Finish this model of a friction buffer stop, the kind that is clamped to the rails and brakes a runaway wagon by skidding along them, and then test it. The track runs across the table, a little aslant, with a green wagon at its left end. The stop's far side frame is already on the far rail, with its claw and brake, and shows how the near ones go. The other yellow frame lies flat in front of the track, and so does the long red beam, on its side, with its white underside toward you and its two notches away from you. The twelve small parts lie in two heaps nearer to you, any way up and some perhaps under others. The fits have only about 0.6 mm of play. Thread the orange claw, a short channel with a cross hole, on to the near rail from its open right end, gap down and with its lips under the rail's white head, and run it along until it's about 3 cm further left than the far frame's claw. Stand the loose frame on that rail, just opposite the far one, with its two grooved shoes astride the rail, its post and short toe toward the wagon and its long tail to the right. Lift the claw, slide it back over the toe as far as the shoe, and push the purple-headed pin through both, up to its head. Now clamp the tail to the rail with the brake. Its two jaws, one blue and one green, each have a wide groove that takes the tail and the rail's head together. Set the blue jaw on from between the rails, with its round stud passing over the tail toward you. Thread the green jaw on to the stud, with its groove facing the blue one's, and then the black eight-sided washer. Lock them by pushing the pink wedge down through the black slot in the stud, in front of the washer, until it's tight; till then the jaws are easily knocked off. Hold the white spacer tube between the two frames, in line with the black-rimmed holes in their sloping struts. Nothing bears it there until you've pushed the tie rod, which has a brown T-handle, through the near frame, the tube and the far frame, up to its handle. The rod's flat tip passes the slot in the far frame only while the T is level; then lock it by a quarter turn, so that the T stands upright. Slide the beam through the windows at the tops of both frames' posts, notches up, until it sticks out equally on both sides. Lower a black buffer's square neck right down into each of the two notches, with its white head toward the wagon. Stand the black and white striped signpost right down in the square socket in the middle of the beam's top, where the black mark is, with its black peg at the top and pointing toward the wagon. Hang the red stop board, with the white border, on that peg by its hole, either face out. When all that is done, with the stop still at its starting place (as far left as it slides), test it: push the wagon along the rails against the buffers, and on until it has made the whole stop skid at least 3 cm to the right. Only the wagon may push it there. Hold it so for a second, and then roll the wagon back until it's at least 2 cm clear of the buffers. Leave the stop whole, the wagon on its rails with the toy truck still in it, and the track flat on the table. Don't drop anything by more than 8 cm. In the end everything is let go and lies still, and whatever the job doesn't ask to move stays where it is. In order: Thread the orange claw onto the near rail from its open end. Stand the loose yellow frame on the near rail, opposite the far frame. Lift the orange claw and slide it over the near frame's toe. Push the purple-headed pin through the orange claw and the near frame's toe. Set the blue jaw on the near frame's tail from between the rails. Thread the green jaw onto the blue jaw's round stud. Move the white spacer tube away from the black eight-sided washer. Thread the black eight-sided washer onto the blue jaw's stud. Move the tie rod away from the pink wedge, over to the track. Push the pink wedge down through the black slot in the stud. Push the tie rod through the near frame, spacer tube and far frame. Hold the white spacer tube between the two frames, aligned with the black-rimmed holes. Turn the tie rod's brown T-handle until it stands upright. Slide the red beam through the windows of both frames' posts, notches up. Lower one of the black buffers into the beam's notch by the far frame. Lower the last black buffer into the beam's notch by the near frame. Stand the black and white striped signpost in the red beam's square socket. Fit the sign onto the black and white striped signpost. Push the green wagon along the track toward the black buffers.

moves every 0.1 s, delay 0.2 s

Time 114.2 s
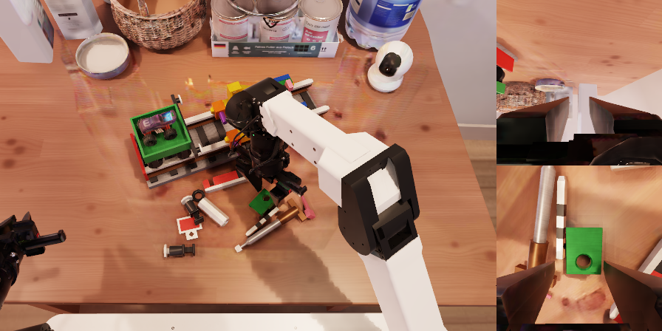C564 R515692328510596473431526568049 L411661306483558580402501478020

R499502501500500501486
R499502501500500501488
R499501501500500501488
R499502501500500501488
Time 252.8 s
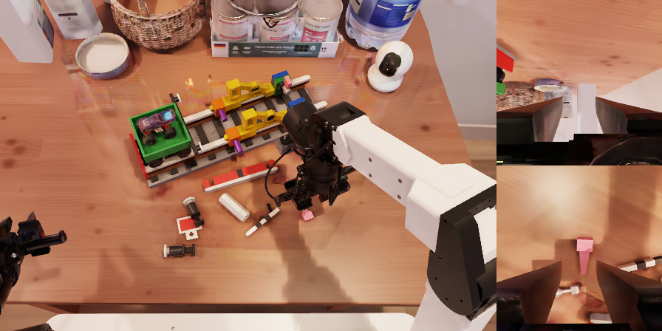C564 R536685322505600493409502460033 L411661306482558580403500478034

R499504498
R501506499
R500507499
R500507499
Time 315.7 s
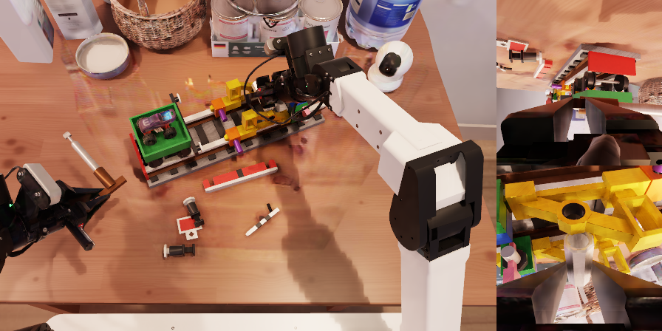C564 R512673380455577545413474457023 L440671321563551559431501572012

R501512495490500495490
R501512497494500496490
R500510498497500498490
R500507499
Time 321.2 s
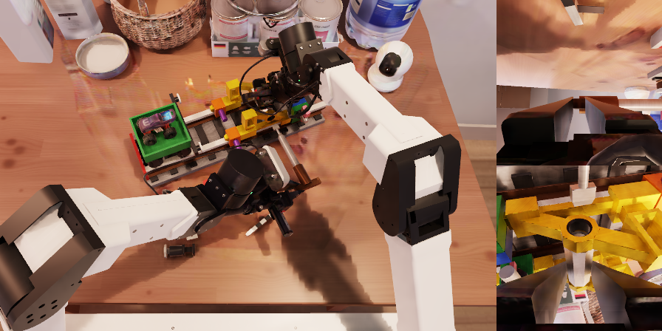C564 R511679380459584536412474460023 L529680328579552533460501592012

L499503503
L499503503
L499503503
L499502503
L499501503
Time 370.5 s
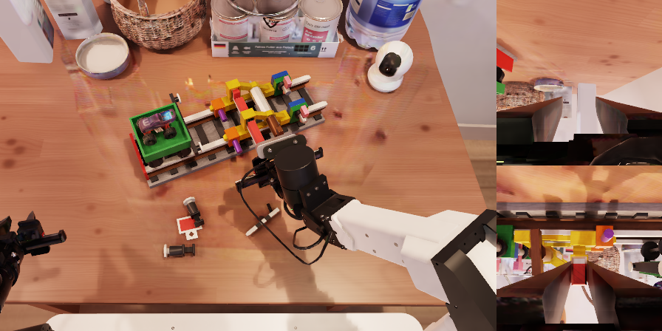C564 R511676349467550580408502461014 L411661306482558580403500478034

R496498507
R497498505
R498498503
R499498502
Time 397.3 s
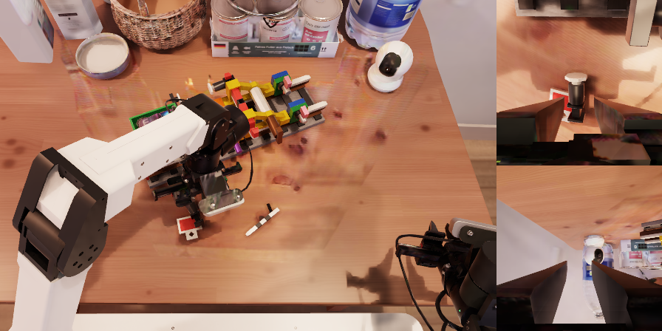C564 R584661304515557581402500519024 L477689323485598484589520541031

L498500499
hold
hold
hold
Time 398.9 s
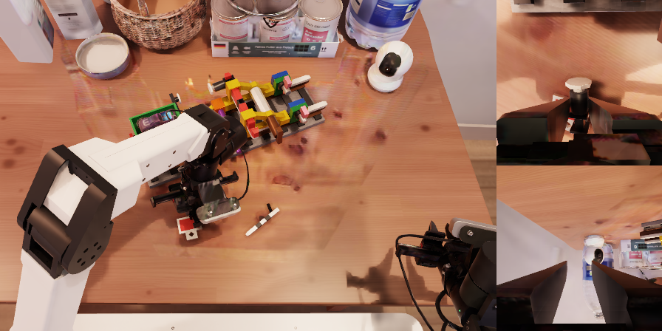C564 R584661304515557581402500519024 L475695321482597481589524539019

L500501501500500500490
L500494501
L501487501
L500480500
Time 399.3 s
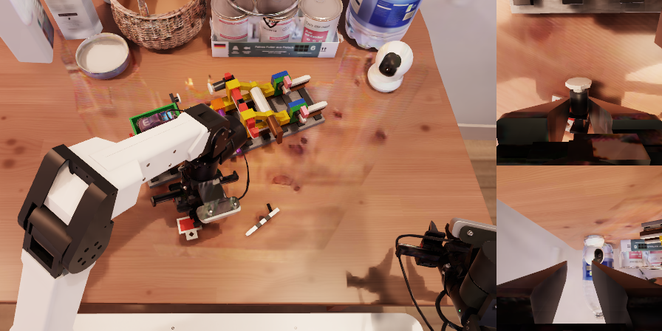C564 R584661304515557581402500519024 L475694322482597481589524539019

L499477498
L499479498
L499484498
L499491498
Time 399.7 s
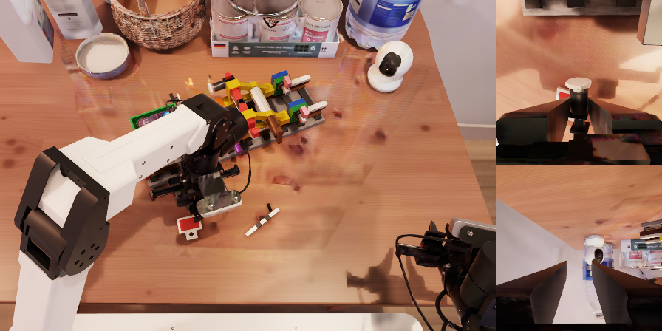C564 R584661304515557581402500519024 L476688322482597481589524539019

L499495499
L499497500
L500497500
L500498499
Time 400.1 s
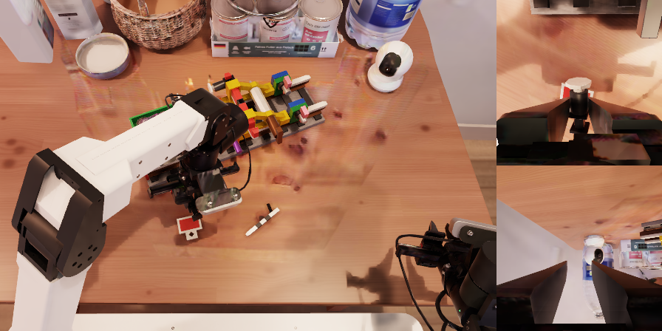C564 R584661304515557581402500519024 L475686322482597481589524539019

L500498499
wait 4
L502493502502499500490
L504487504503499501490
L506484508509496504490
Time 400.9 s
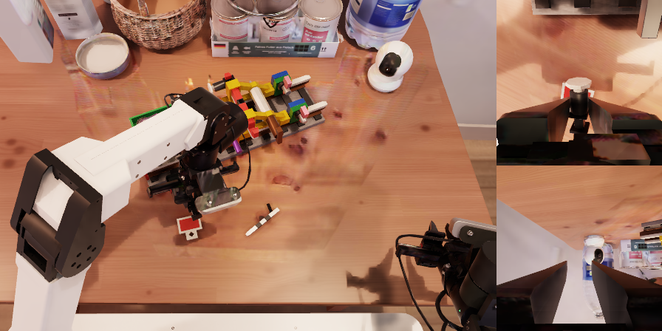C564 R584661304515557581402500519024 L475685322482597481589524539019

L506485509514493506490
L507486511518490506490
L507486514519489504490
L509487516520489503490
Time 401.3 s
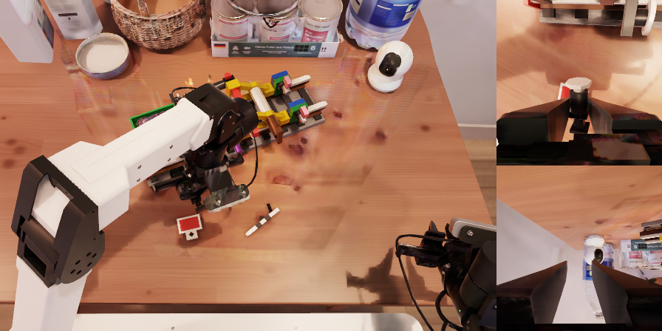C564 R584661304515557581402500519024 L477679324478597493586523546019

L509488516520489502490
L510488516520489501490
L509488516520489500490
L510489516521489499490
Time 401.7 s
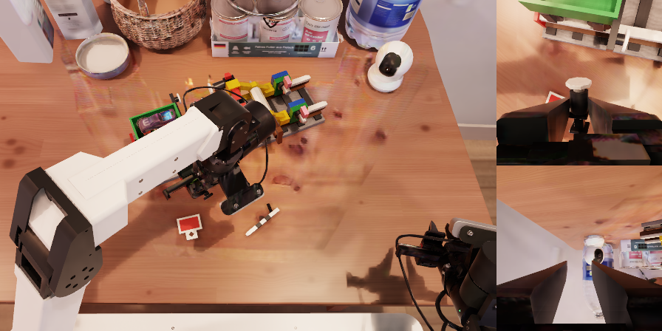C564 R584661304515557581402500519024 L480674329473595513579514560019

L510489516521489498490
L510490516520488497490
L510491517520488497490
L510491517521489496490
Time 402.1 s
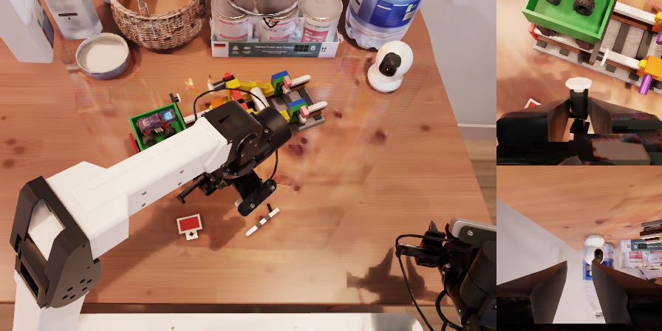C564 R584661304515557581402500519024 L484670333471590532571498571019

L511491517521489495490
L510492516521489494490
L510492516521489494490
L510492516520489493490
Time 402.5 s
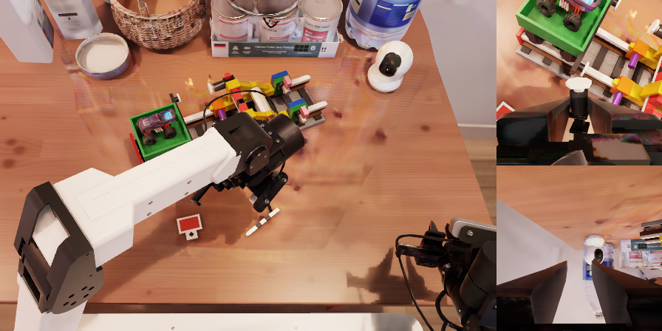C564 R584661304515557581402500519024 L487667338469581549561478576019

L510492516520489492490
L510494516520490491490
L510495516521490491490
L511495515521490490490
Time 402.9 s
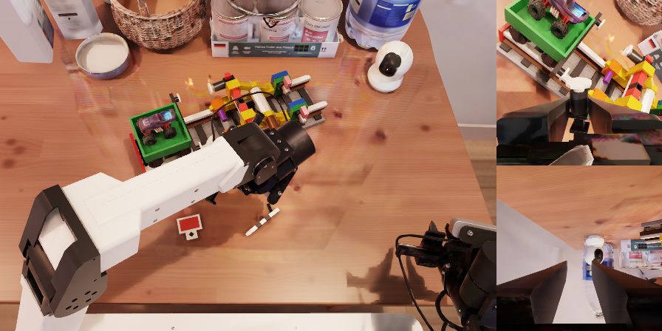C564 R584661304515557581402500519024 L490664343468571563550456575019

L511495515521490490490
L510496515520490489490
L509496515520490489490
L509496514520490488490
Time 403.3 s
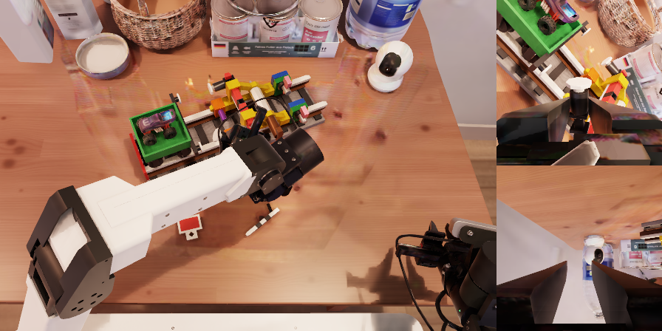C564 R584661304515557581402500519024 L493663347467558574537436567019

L509497513521491488490
L509498513521491487490
L509498513521491487490
L508499512521491487490
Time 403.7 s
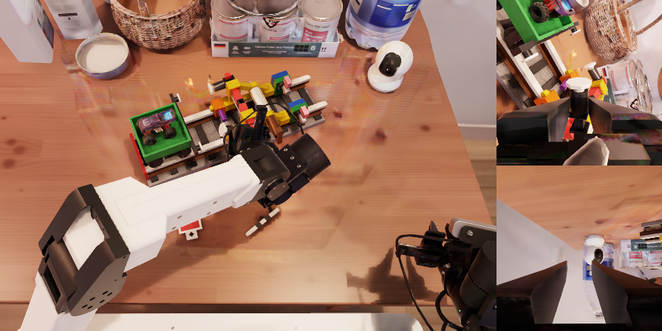C564 R584661304515557581402500519024 L496663351465545582522419554019

L508500511520492486490
L507502510518493487490
L506503509515494489490
L505503506512495492490
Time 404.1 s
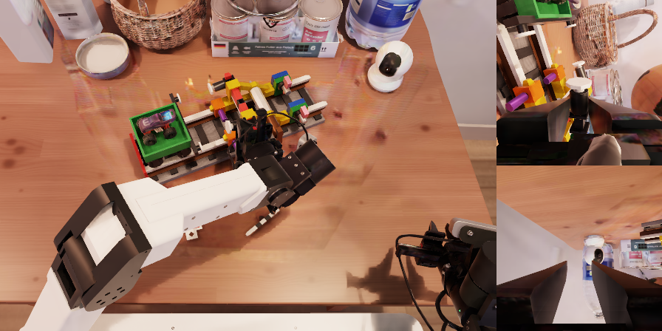C564 R584661304515557581402500519024 L498664354463532587506407537019

L503503505508497494490
L501504504506498496490
L501505504504498497490
L500506504503498498490
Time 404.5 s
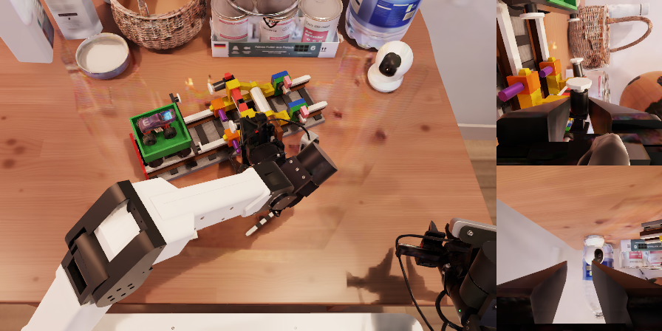C564 R584661304515557581402500519024 L500666356462527589498404528019

L500503503503498498490
L501499502504498497490
L501498502504498497490
L501498502504498498490
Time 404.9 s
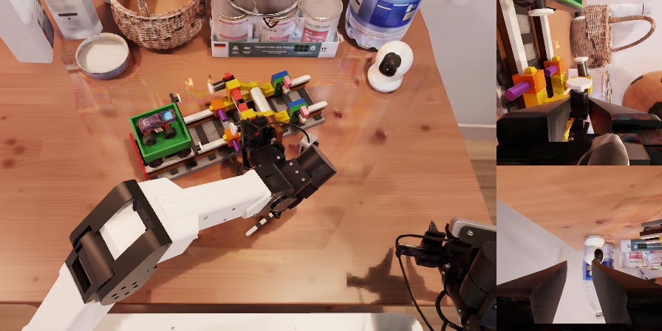C564 R584661304515557581402500519024 L500668356462526589498404528019

L500498502503499498490
L500498502503499498490
L500498501502499498490
hold
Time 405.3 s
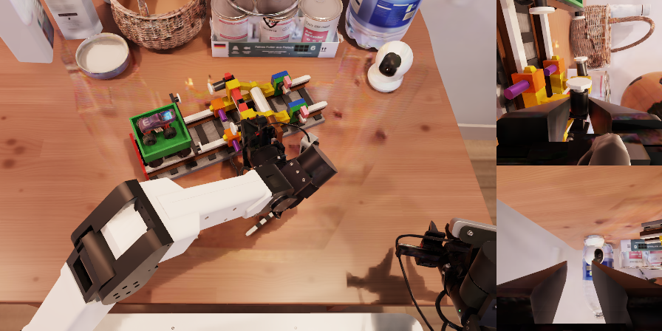C564 R584661304515557581402500519024 L500668357462526589497404526019

hold
hold
hold
L500503500
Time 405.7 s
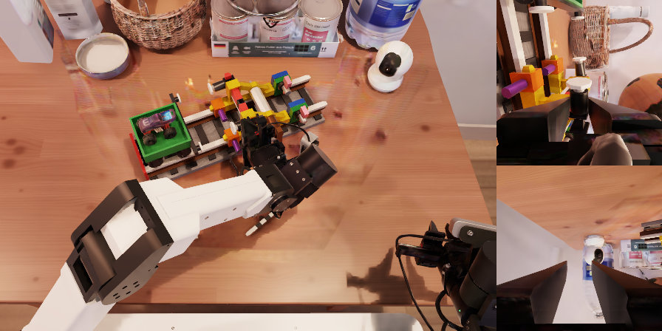C564 R584661304515557581402500519024 L500668357462525589496403525019

L499506500501501499490
L499508499
L500507499
L501507499
L500508499
L500507499
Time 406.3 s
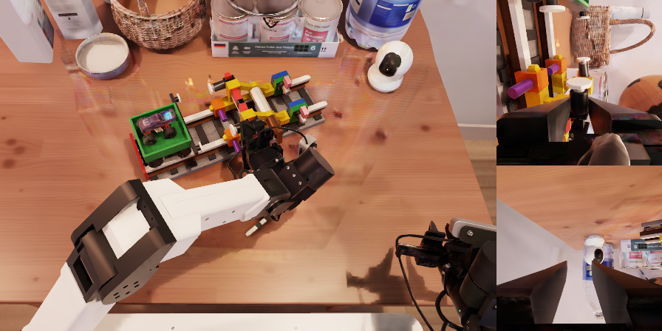C564 R584661304515557581402500519024 L500670357462524589494403523019

L500504499
L500503499
L500503499
L500503499
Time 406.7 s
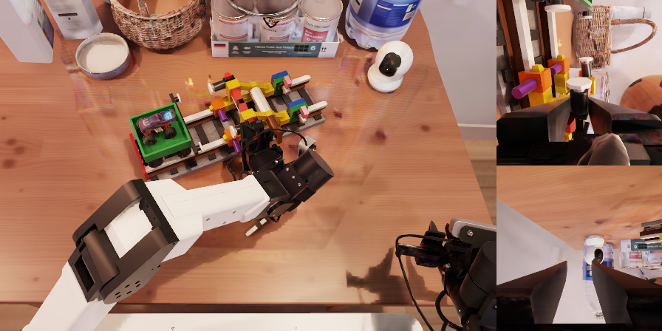C564 R584661304515557581402500519024 L500671357462524589494403523019

L500503499
L500503499
L500503499
L500503499
L500502499
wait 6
L499504500
L499506500
L500508501
L500511501
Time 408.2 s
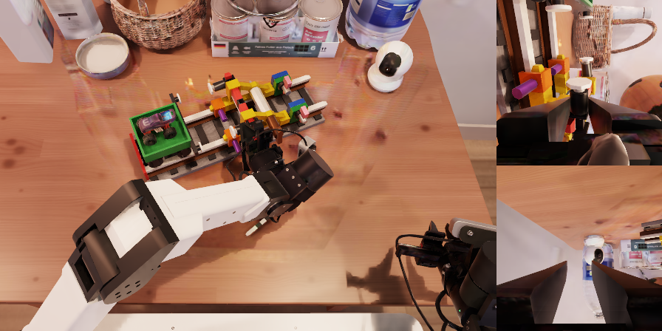C564 R584661304515557581402500519024 L500671357462524590493403523019

L500507500
L500503500
L500505500
L500504501
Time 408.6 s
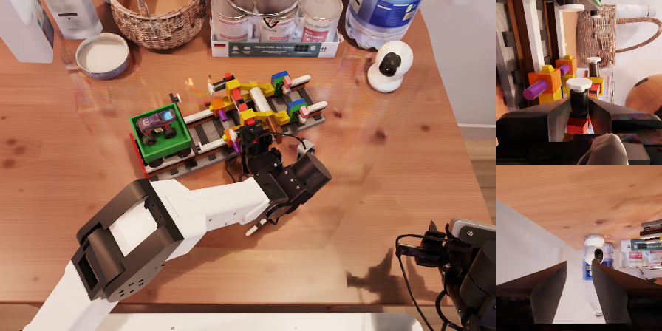C564 R584661304515557581402500519024 L500674357463525589495403525019

L500502501
hold
hold
hold
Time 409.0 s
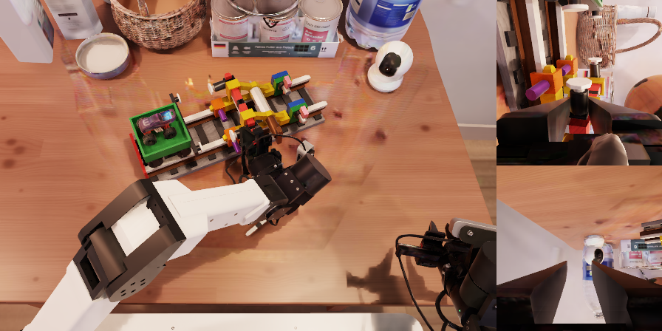C564 R584661304515557581402500519024 L500675357462524590494403524019

hold
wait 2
L499500502
L498499504
L498500503
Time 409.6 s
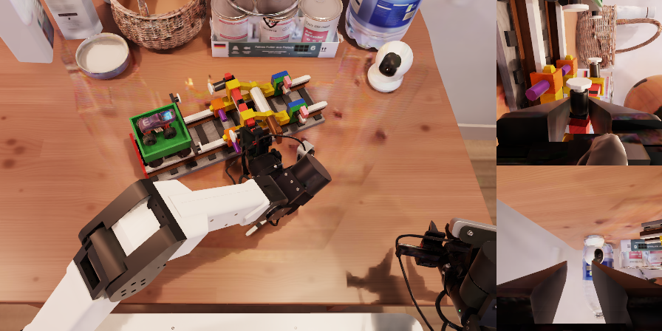C564 R584661304515557581402500519024 L500675357462523590494403523019

L499500503
L499500502
L499500502
L499500502
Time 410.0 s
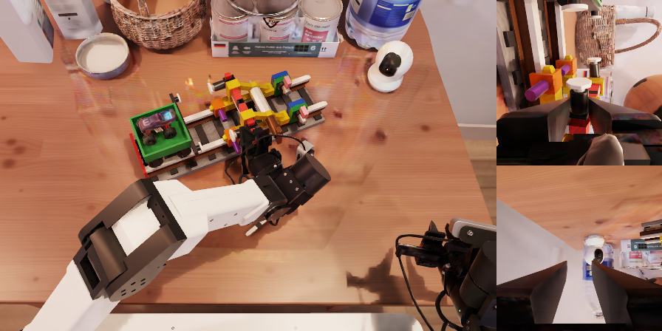C564 R584661304515557581402500519024 L500675357462523590495403523019

L499500502
L499500502
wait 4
L500500500500500500514
L500500500500500500509
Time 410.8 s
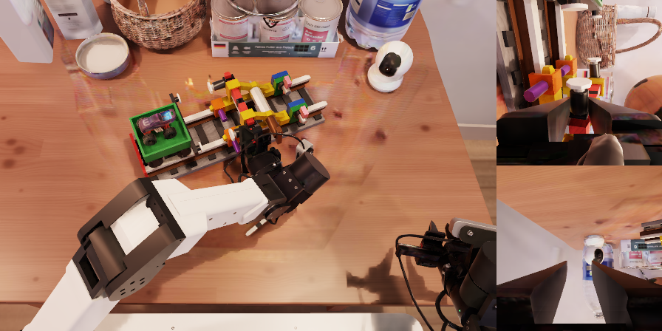C564 R584661304515557581402500519024 L500675357463524590494403523019

L500498500501499500505
L502495498503499500500
L502495499503499499500
L501495499503499499500
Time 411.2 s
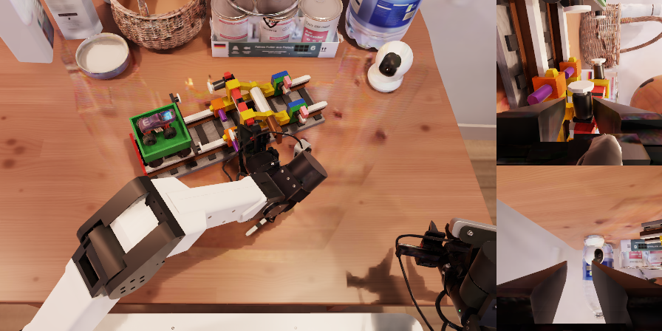C564 R584661304515557581402500519024 L499676358463526589496404526028

L500496499
L500497500
R495498501498501504500 L504496493
R489495502496500507500 L507495485
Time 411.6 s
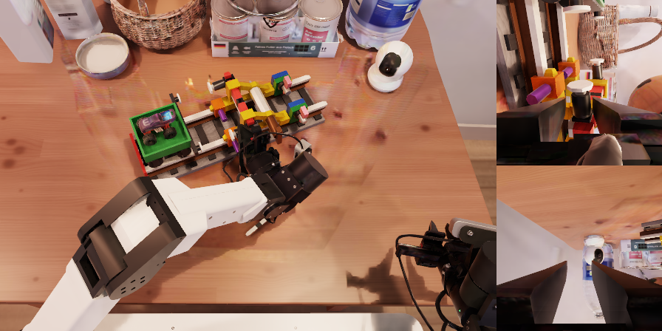C564 R584661304515557581402500519024 L499676358462525589496403525028

R482498504492501512500 L509493481
R476503504490502516500 L507492481
R471508504487504518500 L498489482499498495500
R469509505486506517500 L490486481498496491500
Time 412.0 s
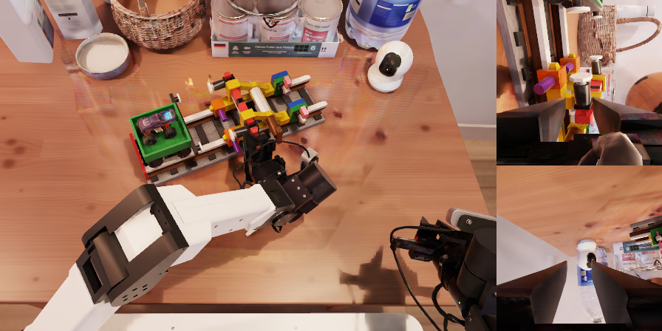C564 R578660305508563577402491517024 L502675352462524589496403524028

R467510506486507516500 L481487481497493486500
R467510506486508514500 L475492480496492484500
R479507504490506509500 L481496486496494488500
R479507504490507508500 L480497487497494488500
